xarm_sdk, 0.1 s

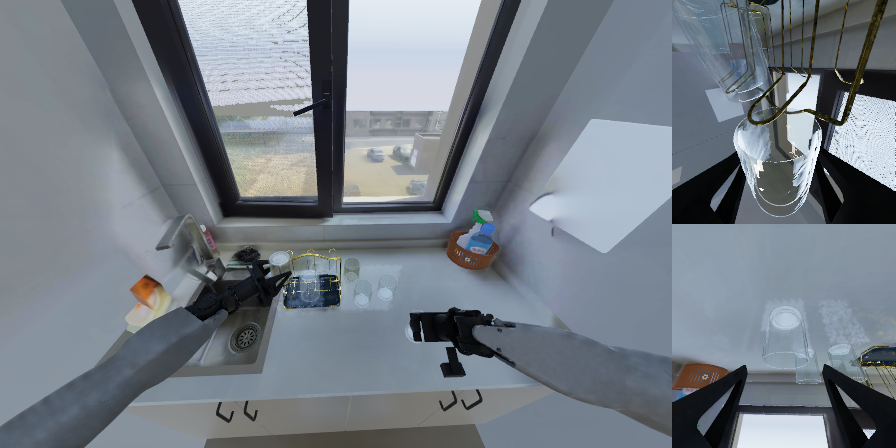R 433 -212 114, 50 0 -87, -2 100 -1, 89. L 565 228 207, 65 -76 4, 76 65 2, 68. Base. Camera 152 60 674, 82 0 -58, 0 -100 0
right.set_servo_cartesian([433.1, -211.6, 114.5, -179.6, 30.1, -178.9])
right.set_gripper_position(840)
left.set_servo_cartesian([565.5, 228.5, 207.1, 24.9, 87.2, -24.5])
left.set_gripper_position(638)
base.move(0.0, 0.0, 0.0)

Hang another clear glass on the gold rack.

right.set_servo_cartesian([443.2, -209.6, 94.6, -179.8, 29.9, -178.9])
right.set_gripper_position(850)
left.set_servo_cartesian([564.8, 230.8, 181.2, 38.2, 87.6, -10.8])
left.set_gripper_position(535)
